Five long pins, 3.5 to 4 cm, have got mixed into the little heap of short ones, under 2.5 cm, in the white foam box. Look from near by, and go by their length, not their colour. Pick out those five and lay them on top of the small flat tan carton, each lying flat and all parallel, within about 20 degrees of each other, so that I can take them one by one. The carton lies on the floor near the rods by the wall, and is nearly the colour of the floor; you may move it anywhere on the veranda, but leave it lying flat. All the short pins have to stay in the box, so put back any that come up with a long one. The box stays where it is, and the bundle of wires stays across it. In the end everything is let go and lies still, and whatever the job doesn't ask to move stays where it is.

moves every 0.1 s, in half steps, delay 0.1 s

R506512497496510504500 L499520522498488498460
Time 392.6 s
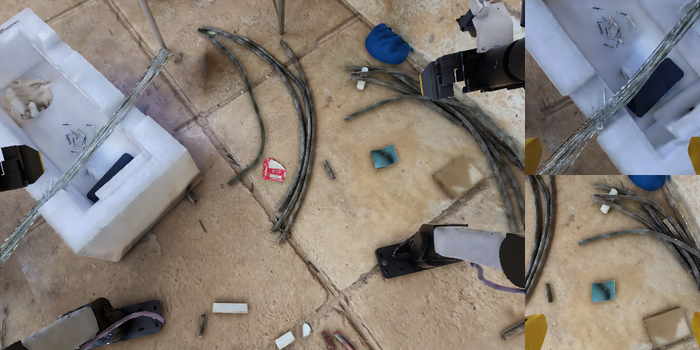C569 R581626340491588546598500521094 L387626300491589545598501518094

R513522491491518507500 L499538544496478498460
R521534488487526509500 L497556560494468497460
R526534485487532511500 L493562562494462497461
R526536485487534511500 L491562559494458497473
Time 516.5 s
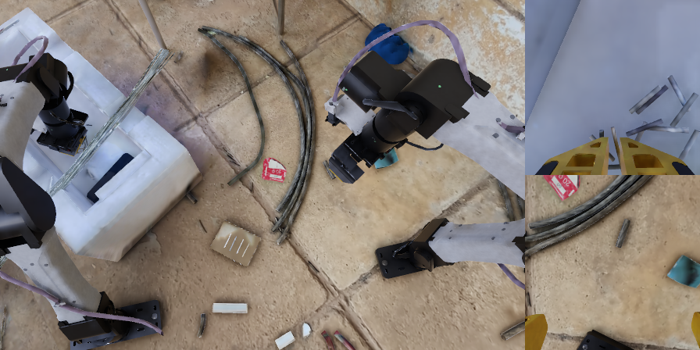C569 R542651315488599511572501570094 L379681334474596490520516597006

L500514498494500499500
L500514498
L500514500
L498512500
L498512500
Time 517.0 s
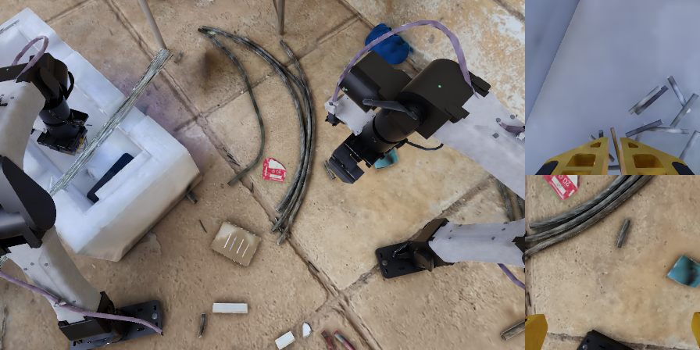C569 R542651315488599511572501570094 L379681334474596490520516597006

L498512500
L500510500
L500510500
L500508498
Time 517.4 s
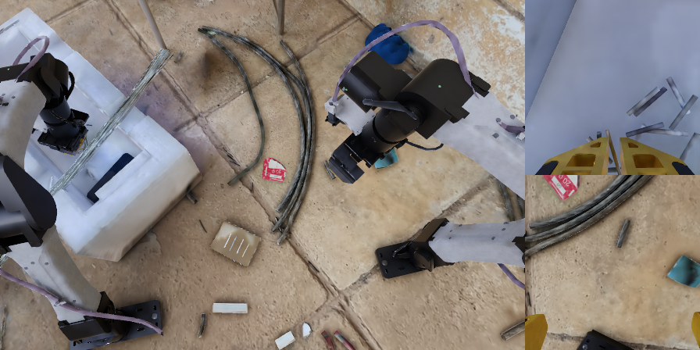C569 R542651315488599511572501570094 L379682334474596489520516597006

L498508498
L498508498498500500495
L500508498498500500495
L500508500
L500508500
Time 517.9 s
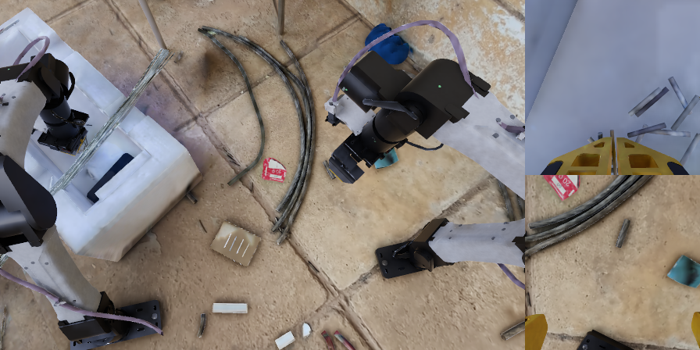C569 R542651315488599511572501570094 L379682334474596489520517596002

L500508500
L500508500
L500508500
L500508500
L500508500
L500508500
L500508500
L500508500
L500508500
L500488502504500500499
L500468504510500503499
L500444504516500504499
L500422504522500505499
L498388504531500508499
L500360502541500509499
L506340497543500509499
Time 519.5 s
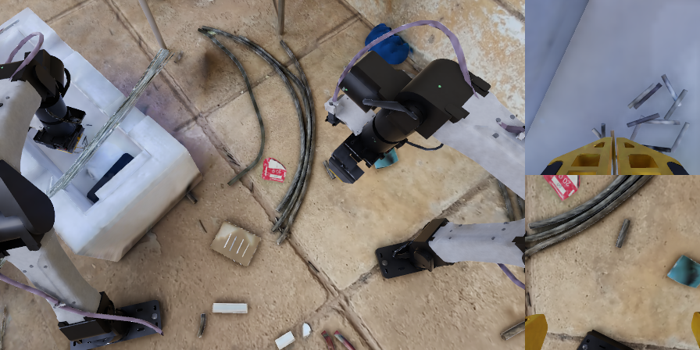C569 R542651315488599511572501570094 L379674334472596496520510597001

L513338491539500509500
L524354483530500505500
L532364482524500505500
L527394491522500505500
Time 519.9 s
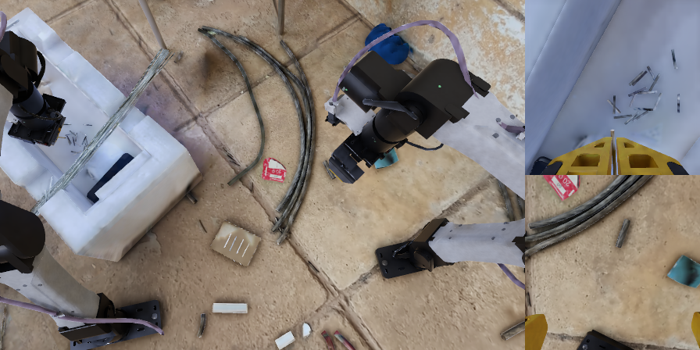C569 R542651315488599511572501570094 L381656331471596505520501598001

L516422502522500505500
L504442500518498504500
L502450498516498504500
L502450500516500504500
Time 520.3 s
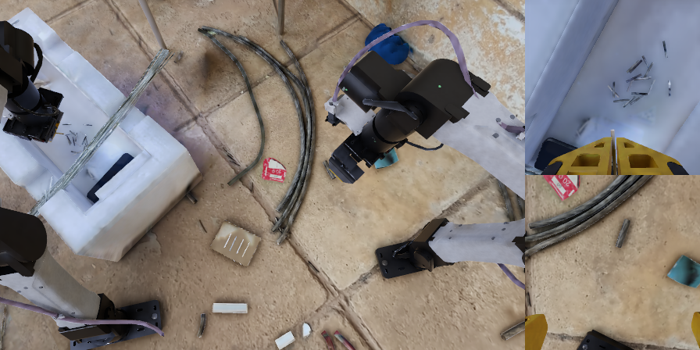C569 R542651315488599511572501570094 L383652331471595506520500598001

L500452500516500504500
L500454500514500504500
L500466498512500503500
L500484498506500503500
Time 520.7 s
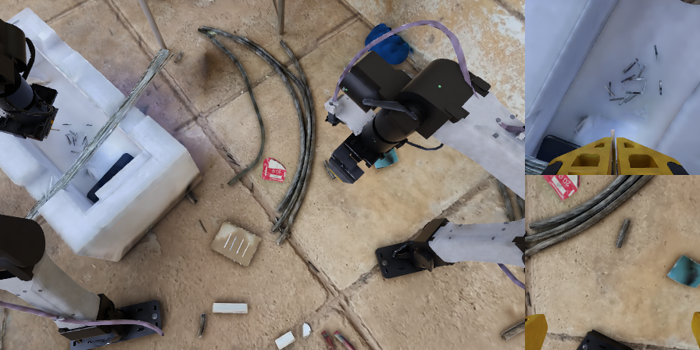C569 R542651315488599511572501570094 L383647331470594512519493598001

hold
L498508502
L498510502
L498510502
L498510500
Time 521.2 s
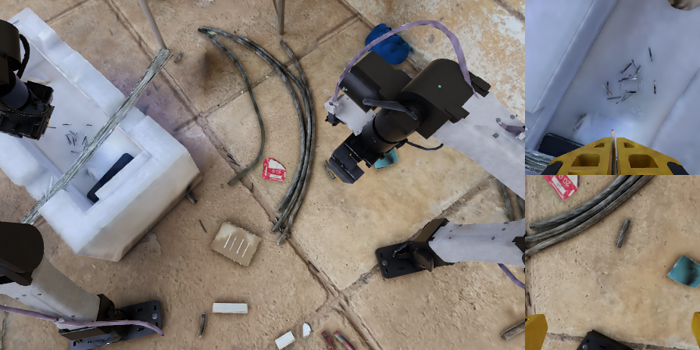C569 R542651315488599511572501570094 L383645331469594514520492598001

L500510500
L500510498
L500508500
L500506500
